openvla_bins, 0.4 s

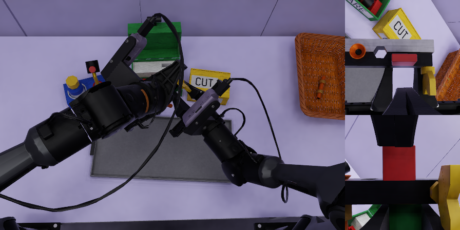R 11 -63 694, -60 -72 34, 64 -69 -33, 26. L -12 -41 617, 34 -11 93, 64 -69 -32, 0. Camera 855, 4 -39 -92

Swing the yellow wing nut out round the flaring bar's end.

128 128 128 128 128 128 2 132 126 136 129 129 129 0
